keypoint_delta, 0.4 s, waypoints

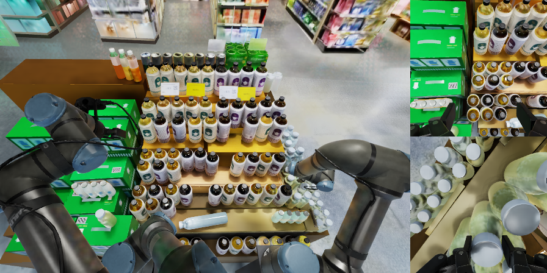R 656 1113 574, -7 99 14, -76 4 -65, 46. L -348 554 449, 1 88 47, 100 -3 3, 88. Camera 1259, 1 77 64, 100 -2 0

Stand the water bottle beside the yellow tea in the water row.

R500500501512499510489501491
